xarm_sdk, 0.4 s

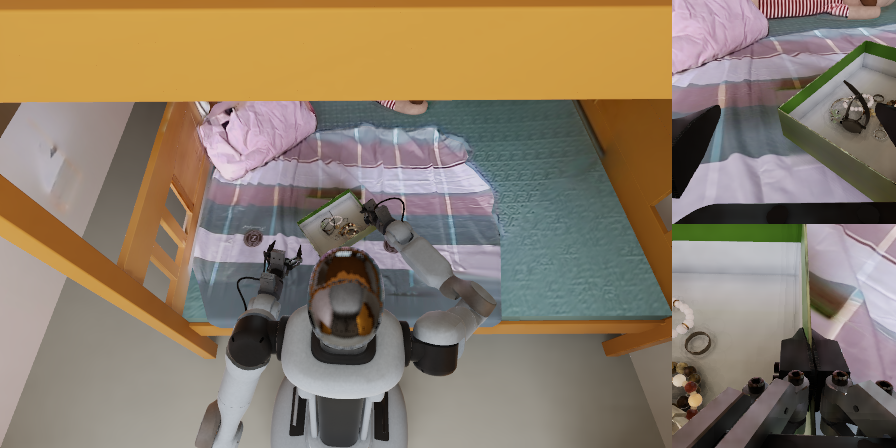R 665 -64 112, 72 41 -56, 58 -80 15, 2. L 423 220 222, 96 -13 -25, -14 -99 0, 98. Camera -198 4 1446, 50 3 -86, 5 -100 0
right.set_servo_cartesian([664.9, -63.9, 112.2, 164.6, -54.6, 48.5])
right.set_gripper_position(20)
left.set_servo_cartesian([423.3, 220.0, 221.9, -179.0, -75.8, -9.0])
left.set_gripper_position(850)

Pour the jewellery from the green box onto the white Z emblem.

right.set_servo_cartesian([731.4, -129.0, 165.6, 146.3, -50.8, 76.7])
right.set_gripper_position(0)
